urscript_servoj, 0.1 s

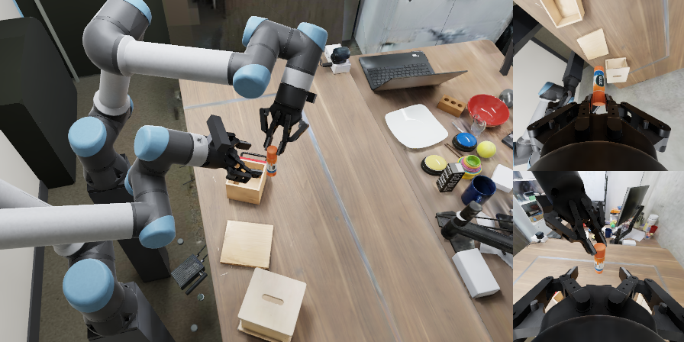R joints -177 -111 132 -166 -89 -1, 464 -84 375, 82 7 -56, 8 -100 0, 85. L joints -208 -68 64 -75 -134 -73, 524 -70 397, -45 -54 -71, 77 -64 0, 25. Camera 325 -704 1220, 13 56 -82, 97 -23 0
servoj([-3.0813, -1.9435, 2.3034, -2.9032, -1.5458, -0.0137]) # right
rq_move(1) # right
servoj([-3.6268, -1.1850, 1.1223, -1.3038, -2.3356, -1.2759]) # left
rq_move(180) # left

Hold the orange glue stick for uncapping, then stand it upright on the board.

servoj([-3.0840, -1.9399, 2.3090, -2.9017, -1.5441, -0.0164]) # right
rq_move(0) # right
servoj([-3.6259, -1.1809, 1.1246, -1.3050, -2.3378, -1.2762]) # left
rq_move(255) # left
